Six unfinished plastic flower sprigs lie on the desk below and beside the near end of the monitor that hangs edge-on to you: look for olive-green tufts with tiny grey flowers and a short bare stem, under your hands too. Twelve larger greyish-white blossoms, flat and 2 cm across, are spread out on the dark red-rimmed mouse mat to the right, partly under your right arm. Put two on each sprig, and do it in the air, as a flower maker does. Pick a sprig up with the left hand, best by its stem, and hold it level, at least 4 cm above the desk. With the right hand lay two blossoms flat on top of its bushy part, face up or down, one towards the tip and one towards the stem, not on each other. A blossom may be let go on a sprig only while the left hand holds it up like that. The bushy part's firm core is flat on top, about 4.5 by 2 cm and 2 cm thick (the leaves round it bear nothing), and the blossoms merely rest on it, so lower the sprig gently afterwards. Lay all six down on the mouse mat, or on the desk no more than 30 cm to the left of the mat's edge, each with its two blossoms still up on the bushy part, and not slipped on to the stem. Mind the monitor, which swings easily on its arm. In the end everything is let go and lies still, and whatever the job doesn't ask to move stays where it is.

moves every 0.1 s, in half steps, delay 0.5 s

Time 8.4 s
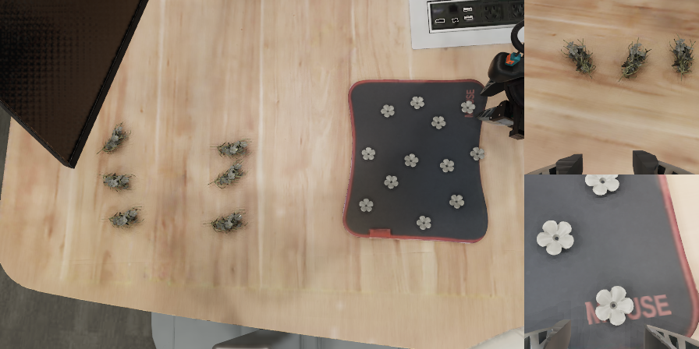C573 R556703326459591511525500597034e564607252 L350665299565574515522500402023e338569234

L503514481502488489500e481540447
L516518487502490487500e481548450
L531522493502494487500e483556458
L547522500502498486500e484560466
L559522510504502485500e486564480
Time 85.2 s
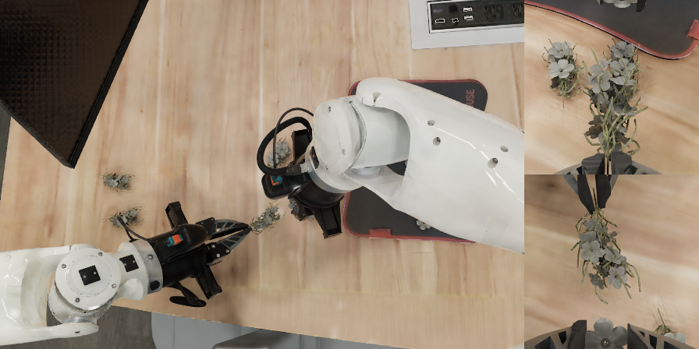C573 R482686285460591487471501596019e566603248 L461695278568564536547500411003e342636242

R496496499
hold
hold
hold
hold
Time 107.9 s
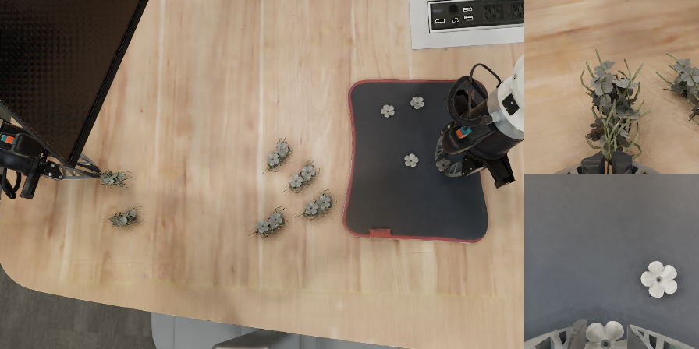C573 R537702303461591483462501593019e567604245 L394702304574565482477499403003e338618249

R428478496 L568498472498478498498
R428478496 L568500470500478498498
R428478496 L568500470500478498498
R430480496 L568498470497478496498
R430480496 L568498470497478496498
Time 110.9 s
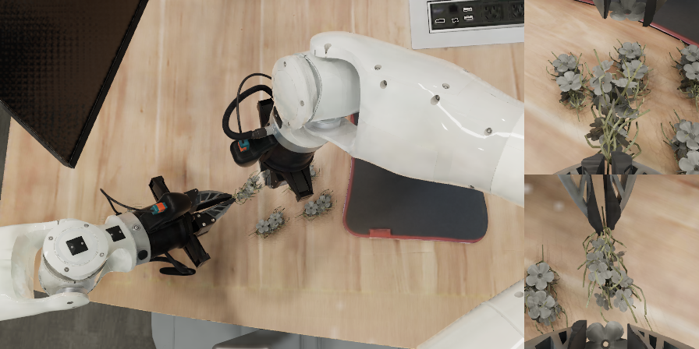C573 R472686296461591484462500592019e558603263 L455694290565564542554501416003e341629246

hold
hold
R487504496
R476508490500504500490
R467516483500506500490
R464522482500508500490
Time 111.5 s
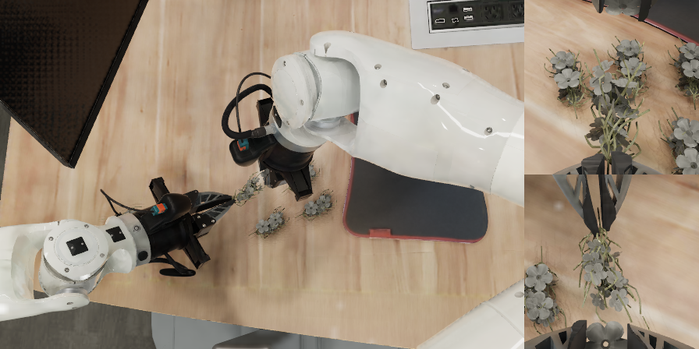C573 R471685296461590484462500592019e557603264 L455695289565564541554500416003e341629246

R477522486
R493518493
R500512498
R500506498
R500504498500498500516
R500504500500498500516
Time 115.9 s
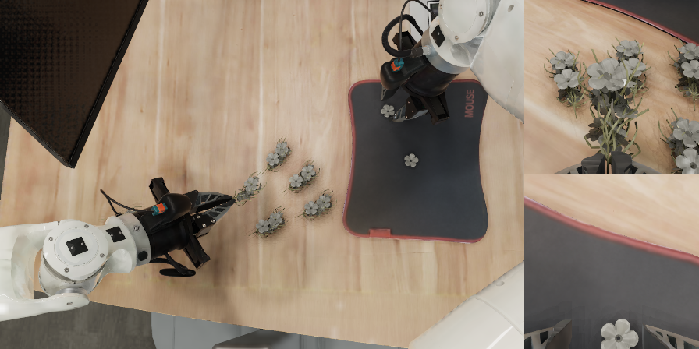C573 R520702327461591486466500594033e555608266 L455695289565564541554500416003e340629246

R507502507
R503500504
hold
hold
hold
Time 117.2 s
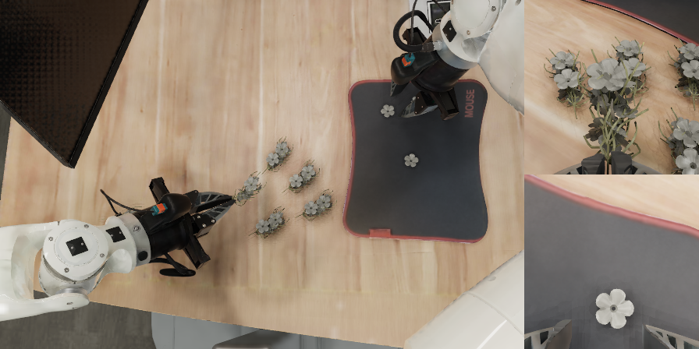C573 R523704329461591486466500594033e554609268 L455695289565564541554500416003e340629246

R496510499
R498510498
R500506498500500500467
R500504500500500500467
R500502500500500500481
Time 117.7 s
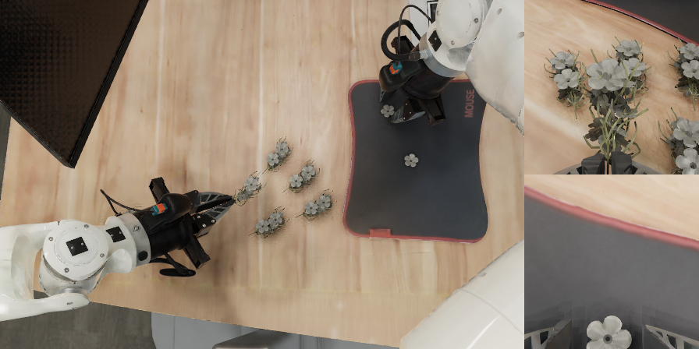C573 R519709329460591486466500594033e552611269 L455695289565564541554500416003e340629246

R500502500500500500482
R500502500500500500482
R500500500500500500482
R500488500
R500476500
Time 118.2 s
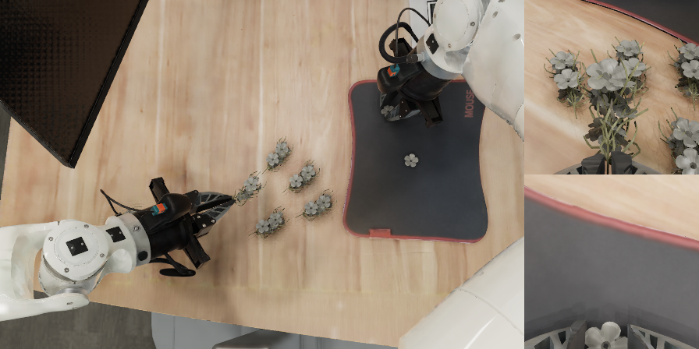C573 R519710329460591486466500594019e552612269 L455695289565564541554500416003e340629246

R491454493
R478440488
R460450479
R450466472
R447478465
R447478465
R447478465
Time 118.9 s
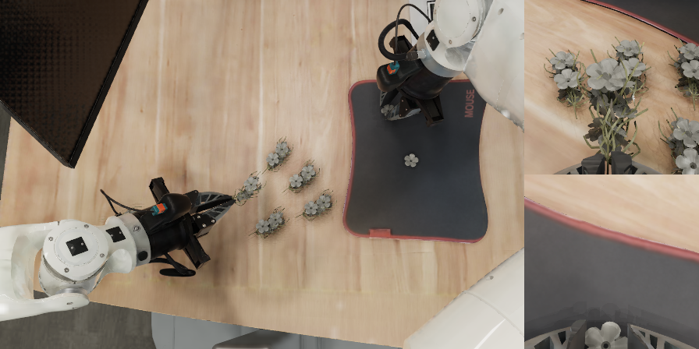C573 R518705327460591486467500594019e554609267 L455695289565564541554500416003e340629246

R447478466
R447478466
R447478466
R447478466
R447478465
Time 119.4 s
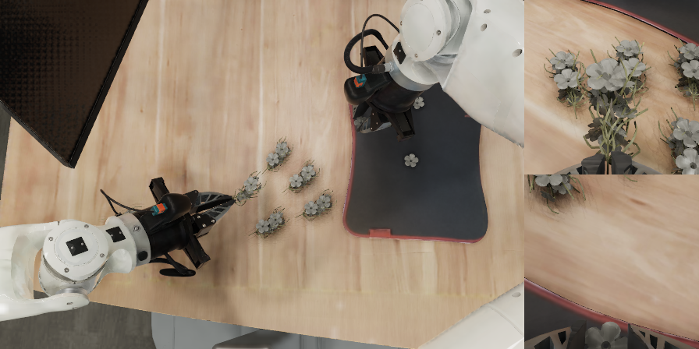C573 R506698319460591486467500594019e558605262 L455695289565564541554500416003e340629246

R445478465
R445478465
R446478467
R450478468
R466484480
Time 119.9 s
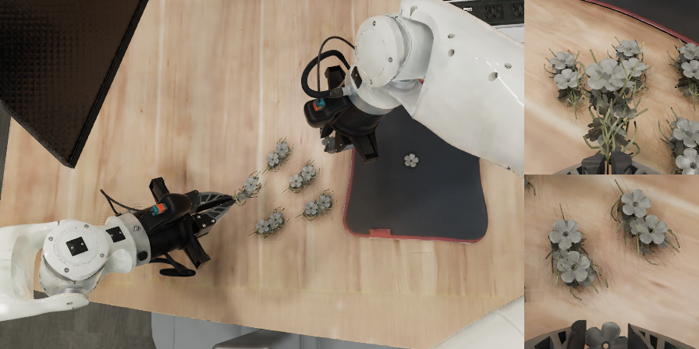C573 R493693310460591486467500594019e560604260 L455695289565564541554500416003e340629246

R475486484
R475488486
R473488484
R480490487
R484492491
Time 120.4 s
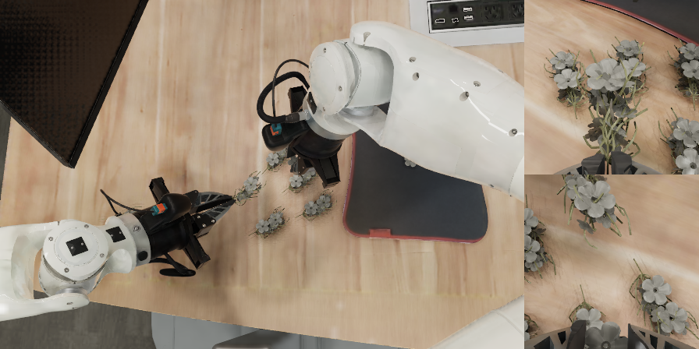C573 R480689301460591486467500594019e560603260 L455695289565564541554500416003e340629246

R489494498
R489492498
R489492496
R487492494
R487492494
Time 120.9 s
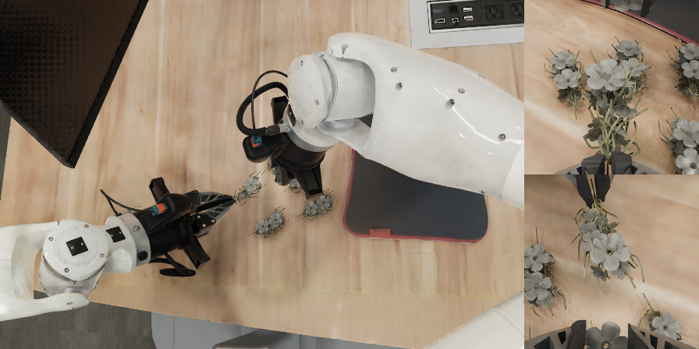C573 R475687298460591486466500594019e559603261 L455695289565564541554500416003e340629246

R491494495
R496496499
hold
hold
hold
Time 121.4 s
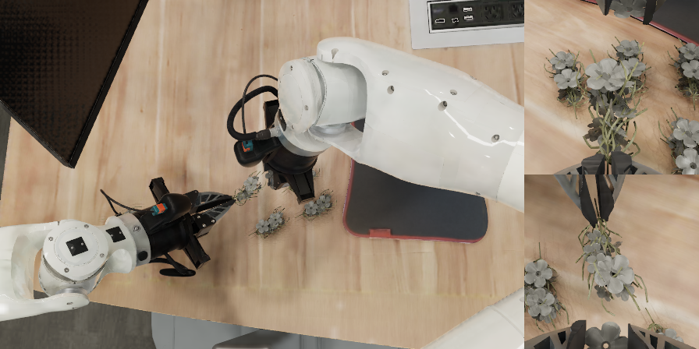C573 R472686296460591486466500594019e559603262 L455695289565564541554500416003e340629246

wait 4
R489500496500498500490
R476502492
R459506485500496500490
R450508478
R451512476498496500490
R458516481
R478518490
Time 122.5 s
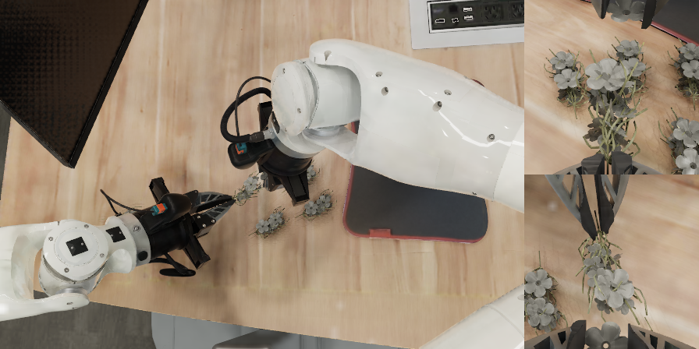C573 R470686296460591486466499594019e558603263 L455695289565564541554500416003e340629246

R493518495
R502512500
R502508498
R502504500500498500515
R502504498500498500515
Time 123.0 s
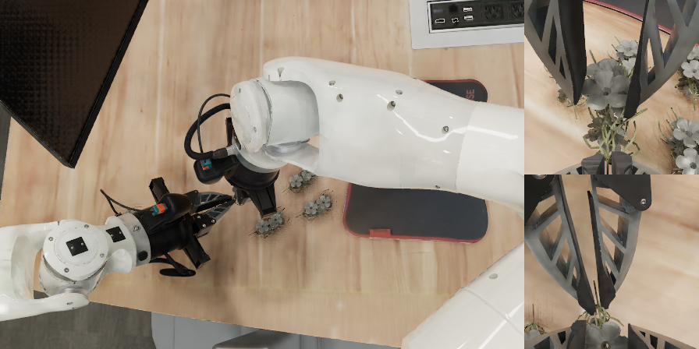C573 R459688291460591485464500593019e553605269 L455695289565564541554500416003e340629246

R502504498500500498513
hold
hold
hold
hold
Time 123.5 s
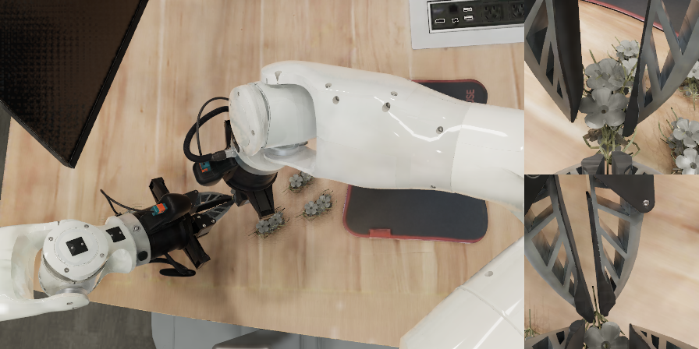C573 R459689291460590485464500593026e552606270 L455695289565564541554500416003e340629246

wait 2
R500488500
R500476502
R522472512
R545478523
R558488529 L500508500
R558494529 L500516500
R536498518 L502514500
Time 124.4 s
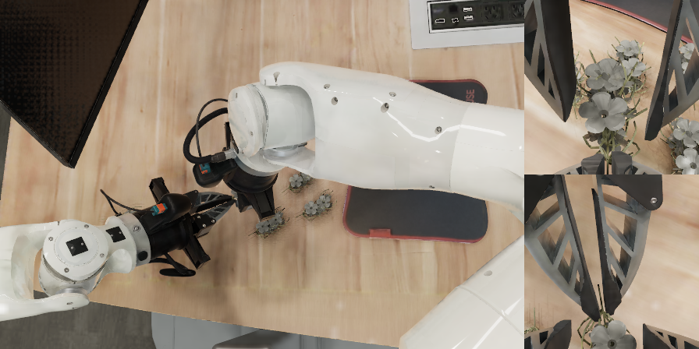C573 R459689291461591484463500593033e552606270 L455695289565564541554500416003e341629246

R523498514 L504526497
R520498511 L502538498
R518498511 L499536496
R509498505 L501530496
R503498504 L503526495
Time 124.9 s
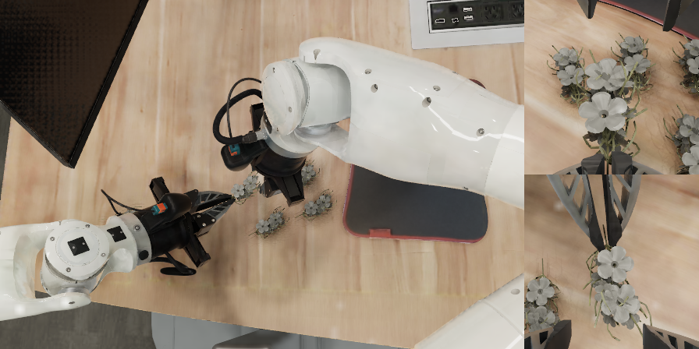C573 R470685295461591484463500593033e557603264 L455696290565564542554500416003e341630246

L501526496
L502520498
L502516498
L502514498
L503514495
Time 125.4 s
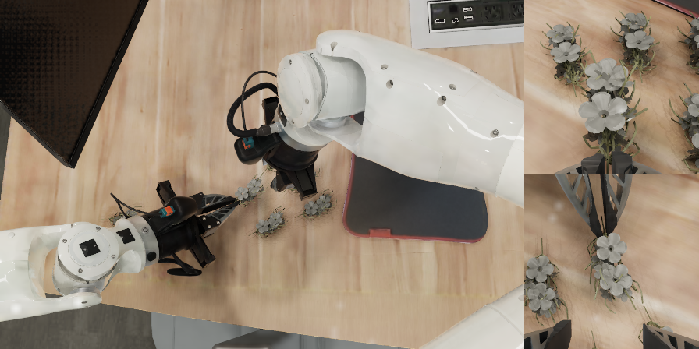C573 R473685297461591484463500593033e558602262 L455703290565564542554500416003e342632247

L503514495
L502508498
L502506498
L502508498
L502506498
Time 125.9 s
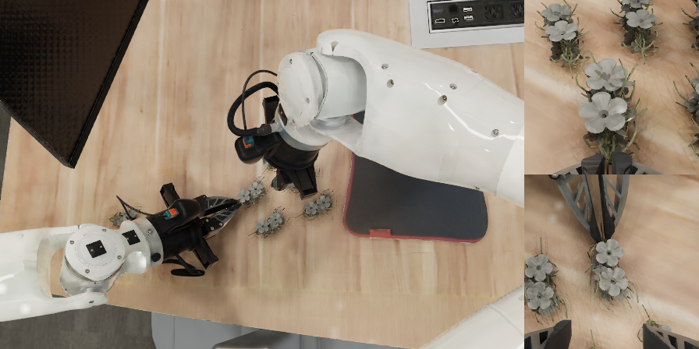C573 R473685297461591485464500593033e558602262 L455707290565564542554500416003e343634247

L502504498
L504502497
L504502497
L503502495
L501502496
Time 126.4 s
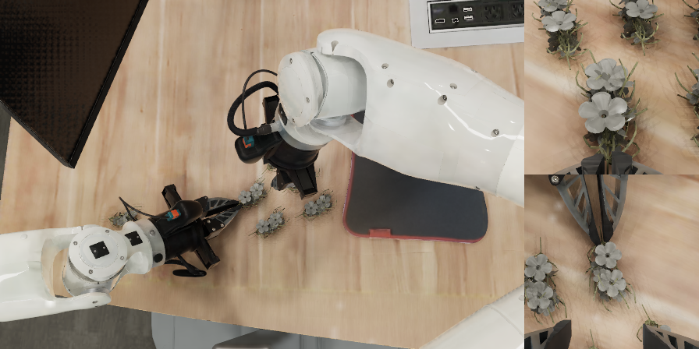C573 R473685297461591485464500593033e558602262 L455709290565564542554500416003e344634247

L502500498
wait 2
R511504504 L500500500500500500521
R522506510500504500500 L500500500500500500521
R540512521500508500500 L500500500500500500515
R551516528500510500500
R560520530500512500500 L491492493
R560520528498512500500 L482484489
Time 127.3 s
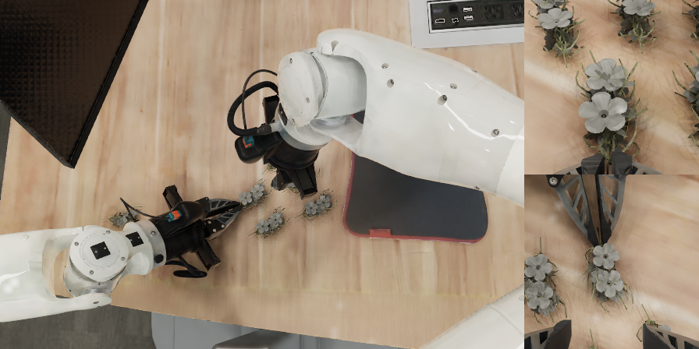C573 R474685297461591485463500593033e559602262 L455709289565564541554500416006e344635247

R558520529498512498500 L466468480500504502500
R553518527500510498500 L455456473500510500500
R535514516500506500500 L465466484500508500500
R540514517500508500500 L458480493500510502500
R551518524500510500500 L446482493500514500500
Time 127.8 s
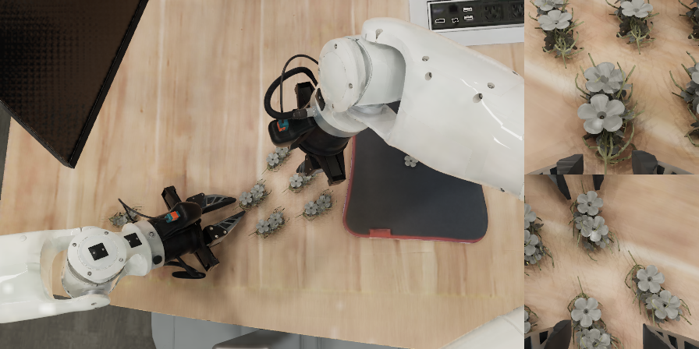C573 R485688304459590488470499595033e561603258 L454708288565564541554500416023e343633246

R562520528498512498500 L428490504502514502500
R560520528498512498500 L428496506502514502500
R558520529500512500500 L424502509502514502500
R558520529500512500500 L422502509500514502500
R560520528498512500500 L423502511500512502500
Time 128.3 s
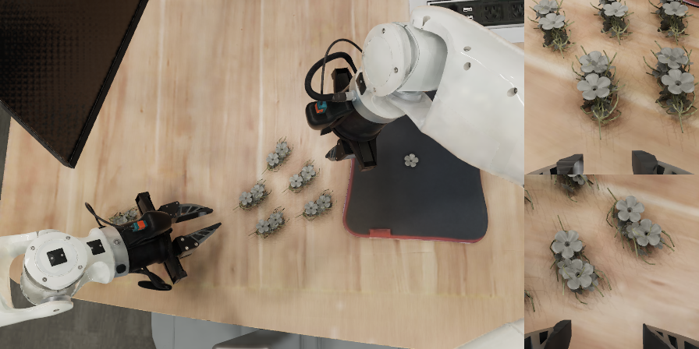C573 R496691310458590491477499597033e563603255 L444701283569564534546499411023e335623239

R560520528498512500500 L425498513502512502500
R558520529500512498500 L423500511502514502500
R557520527500512498500 L423500513502514502500
R556520529498512500500 L423500513502512502500
R558522529498512500500 L425500511502512502500
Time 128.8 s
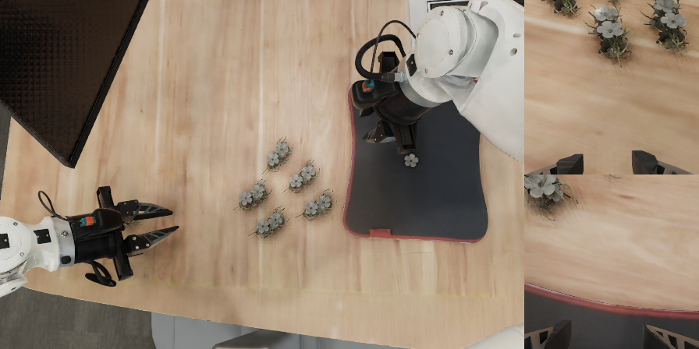C573 R511696318458591495487499599033e563604254 L427701282573564524532499405023e330611229

R560520528500510500500 L425502511502514502500
R555518525500510498500 L429502512502512502500
R535514516498508498500 L451500513502506502500
R518508509 L461504509502506502500
R513506506500502500500 L465506506502506500500
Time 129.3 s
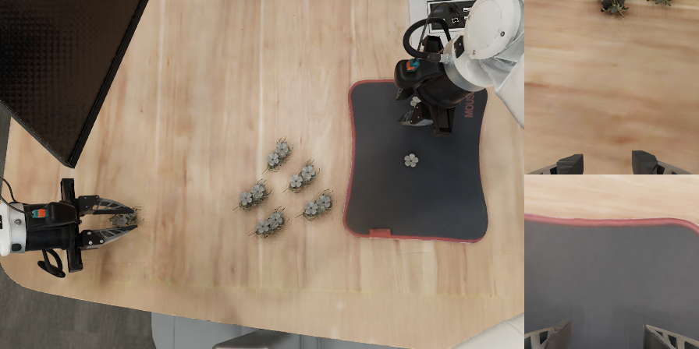C573 R525700326457590499497499600033e562606256 L410701283576564514519499402023e329607224

R511506504 L465506508500506502500
R509506503500504500500 L473504507
R507504503 L479502510502504500500
R502504502 L489500506
R498502502 L491500506
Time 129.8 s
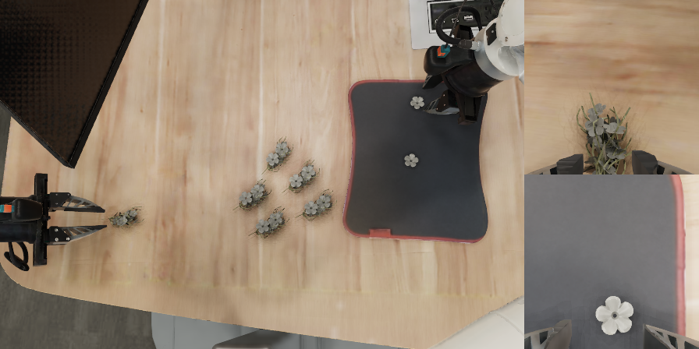C573 R535703330458591501502500600033e560608259 L397702284577564507509500400023e329606224

L491500506
L487502506502502500500
L489502504
L489504504500502500500
L490502502
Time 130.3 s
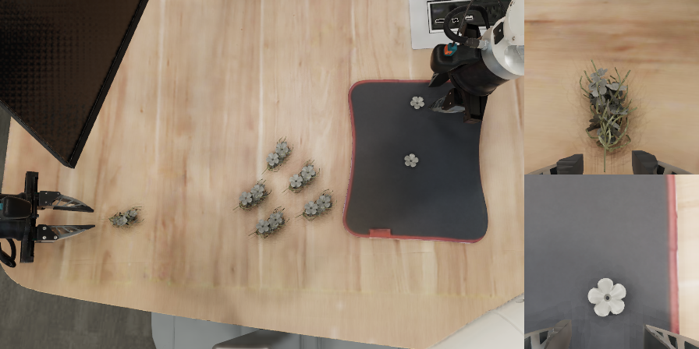C573 R537703331458591502504500600033e560608260 L391703284577564504505499400023e330607225

L494500503
L496500503
hold
hold
hold
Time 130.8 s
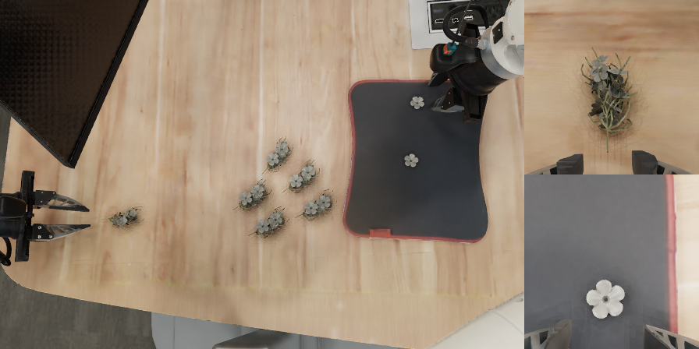C573 R537703331458591502504500600033e560608260 L389704285577564502503500400023e330607226

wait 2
R494508499 L511506502
R488516500 L519512503
R480524499 L528522499
R476530500 L534528496
R481524497 L528522495
R489516496 L518514497
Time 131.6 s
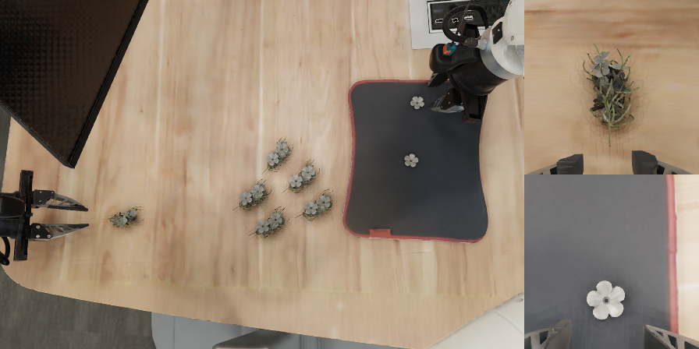C573 R537704331458591502504500600033e559609260 L388704285577564503504500400023e330608226

R496510499 L510510498
R494510499 L510510496
R498506498500500500466 L504506497500502502477
R502502498500500500466 L502504498500502502477
R502502498498500500480 L500502498500500500489
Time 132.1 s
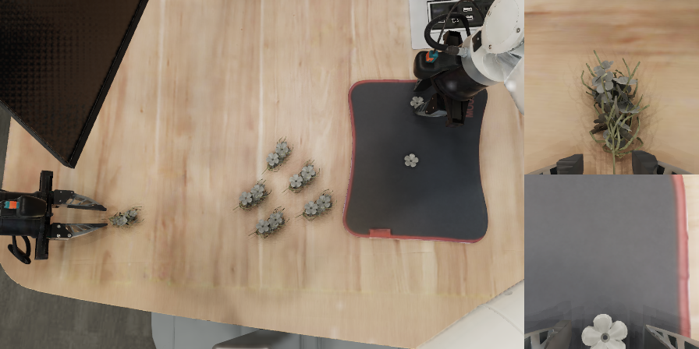C573 R532709332458591502504500600033e558611262 L395708286577564503504500400023e330610229

R502502500498500500482
R502502500500500500482
R502502498500500500482
R502488498500498500490 L500488500
R502474498500496500490 L500474500
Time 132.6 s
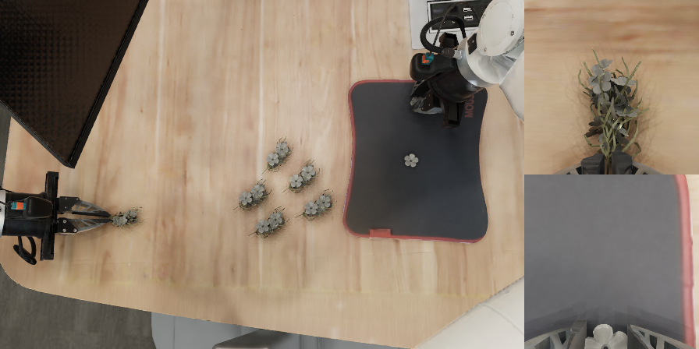C573 R531710332458591502504500600019e557611262 L396710285577564502503500400003e331611230

R487454498500490500490 L511452502500496500498
R471442495500486500490 L521438504500494500498
R452452490502486500490 L545458504502488500498
R442470484502488500490 L562482505502480500498
R435480479502486502490 L573494498500480498498
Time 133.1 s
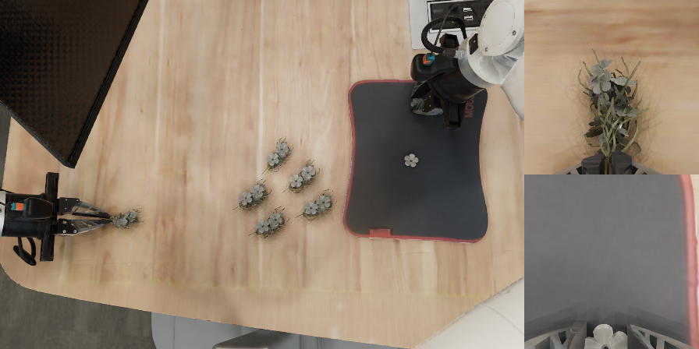C573 R531709331457590501503500600019e558611262 L396709285577564502503500400003e330611230

R436482481502486502490 L570498494500480498498
R438482480500488500490 L572498496500480498498
R438482482500488500490 L574498495498480498498
R436480483502486500490 L572498496498480498498
R436480481502488500490 L572498496500480498498
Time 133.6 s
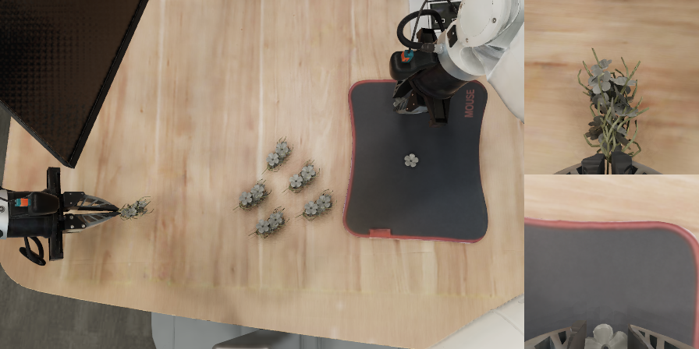C573 R521700327458591496492501600019e560606260 L406700287575565512515501401003e330607225

R434480481502488502490 L571498502500480498498
R436482481500486502490 L570498508500480498498
R436482483500486500490 L565496521500480500498
R436480483502488500490 L562496528498480498498
R436480481502488500490 L557480535500480498498
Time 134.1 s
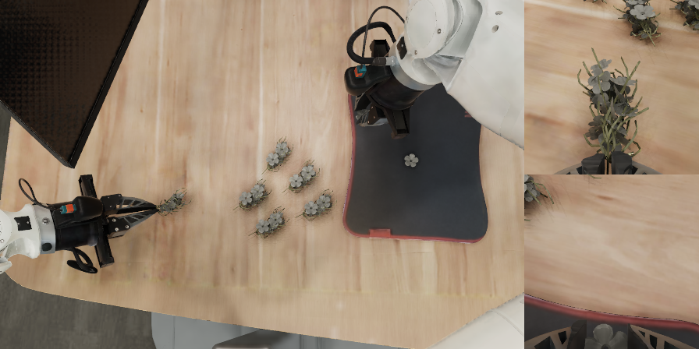C573 R506696322459591492482501598019e559605261 L423700287572564527535501406003e330610228

R436482481502488500490 L553470534500480500498
R436482483502486502490 L543468525502484500498
R436480481500486502490 L533474517502490498498
R438480482500488500490 L516488507
R442482484500490500490 L507494503
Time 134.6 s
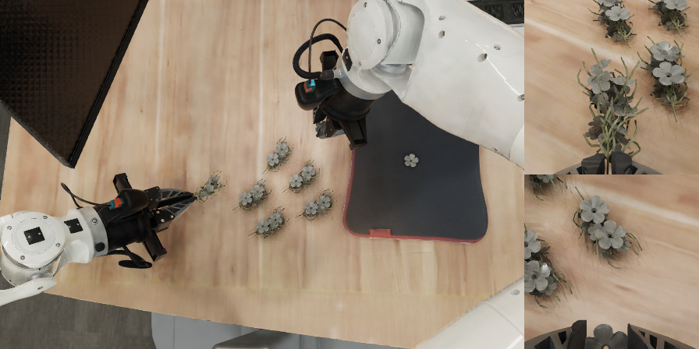C573 R490692316460591487472501596019e557604264 L438700293565565540553500415003e334619238

R461488488500494500490
R468490491502494502490
R468488493502494502490
R468488493500494500490
R475490496
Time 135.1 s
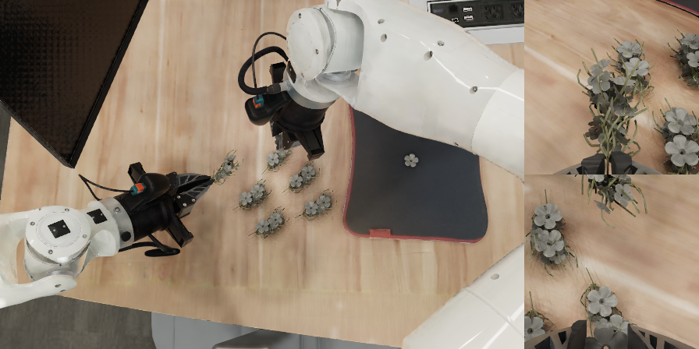C573 R474689311461591483461501592019e552603270 L446695297561564547561500421003e338625244

R481492497500496500490
R490494500
R490494500
R488494500
R486492498502498502490
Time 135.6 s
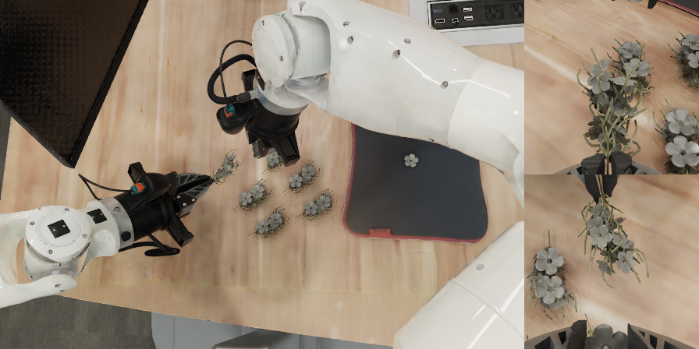C573 R466687308462591481457501590019e549603273 L446695298561564547561500421003e338625244

R487494498
R487494498500498500490
R490494500
R494494503
R499496504
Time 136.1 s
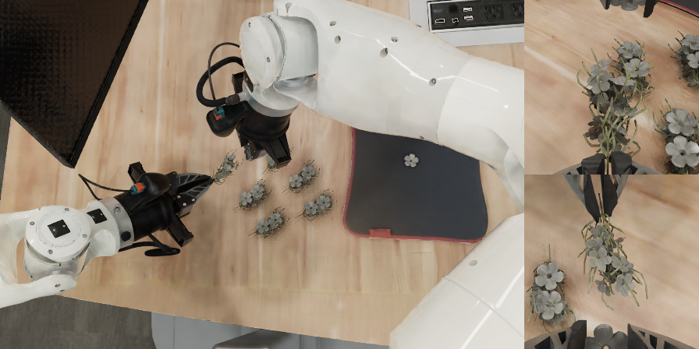C573 R464686307463591480455501589019e547603275 L446695298561564547561500421003e338625244

R499496504
R499496504
R498496502
hold
hold
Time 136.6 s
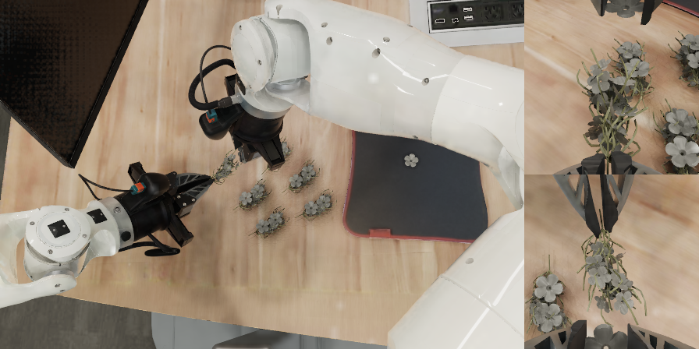C573 R462686306463591480454501589019e546603276 L446695298561564547561500421003e338625244

hold
R487504496
R476506490
R467514483500502500490
R464522480
R477522484
R492518491
R500512498
R502508498
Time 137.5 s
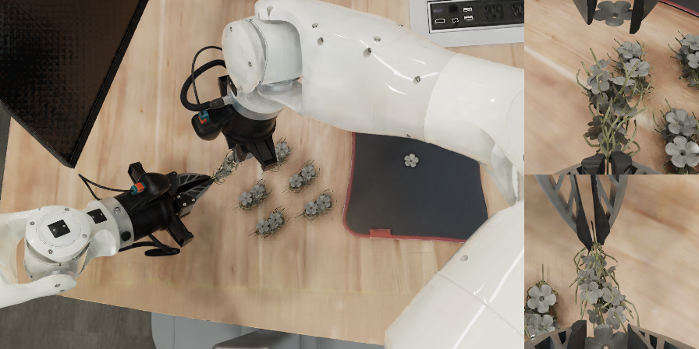C573 R458686306463591481455500589019e545603277 L446695298561564547561500421003e338625244

R502504500500500500516
R502504500500500500516
R502504498500500500513
R502504498
hold
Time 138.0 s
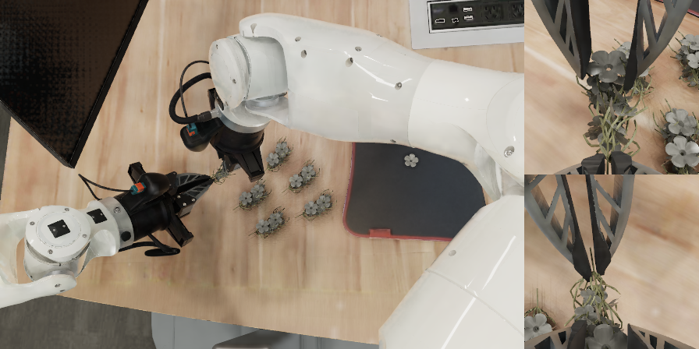C573 R454689303462591481455500589019e543605278 L446695298561564547561500421003e338625244

hold
hold
hold
hold
R500486500
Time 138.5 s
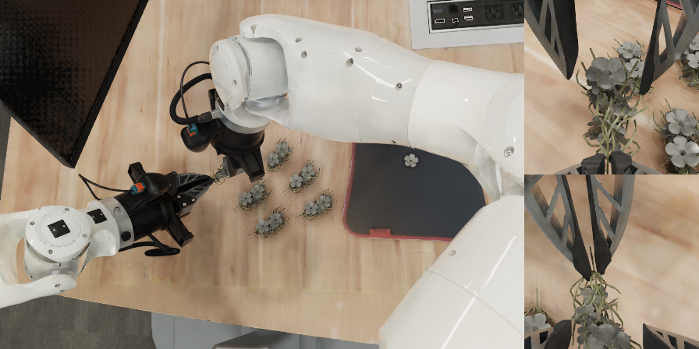C573 R454690303462591481455500589033e543605278 L446695298561564547561500421003e338625244

R502474502
R527472505
R552478507
R566492507
R566500505
R566508505
R566514507
R566516507
R566518507
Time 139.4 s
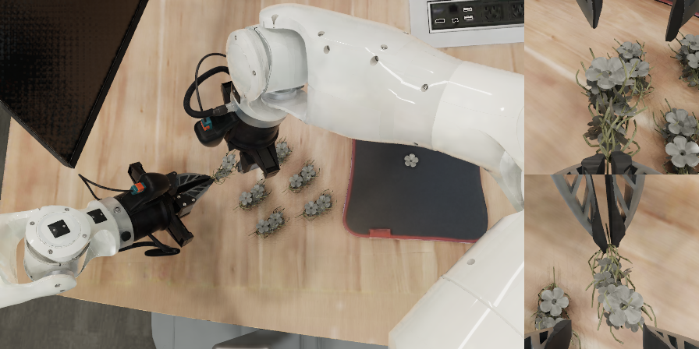C573 R462686304462591481455500589033e548603274 L446695298561564547561500421003e338625244

R566518507
R568520504
R568518504
R566518505
R566518507
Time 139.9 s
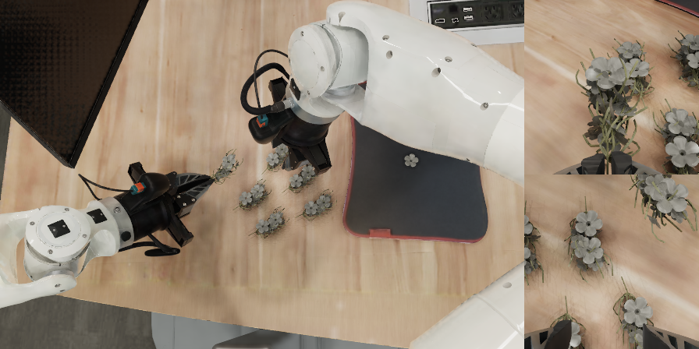C573 R478688305462591481455500589033e556603266 L446695298561564547561500421003e338625244

R568520506
R568520506
R568520504
R568520504
R568520504
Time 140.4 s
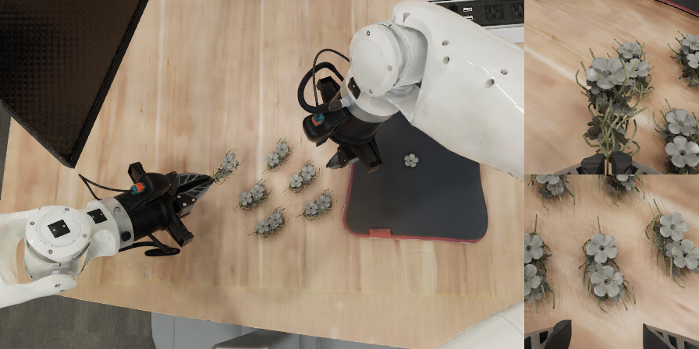C573 R495693306462591481455500589033e561603259 L446695298561564547561500421003e338625244

R568518506
R564516505
R543512505
R533510502
R531510503
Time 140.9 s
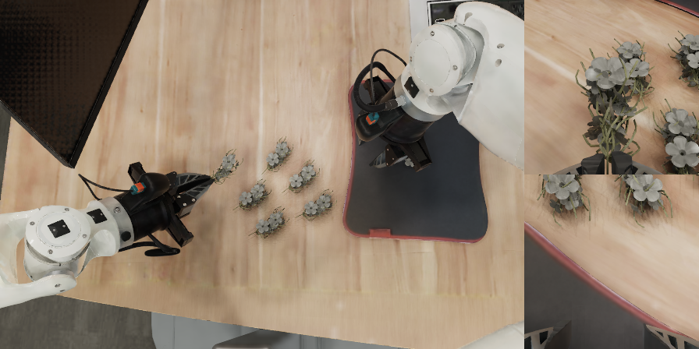C573 R512698307462591481455500589033e563604254 L446695298561564547561500421003e338625244

R533510502
R529508501
R523504502
R512502500
R510502500
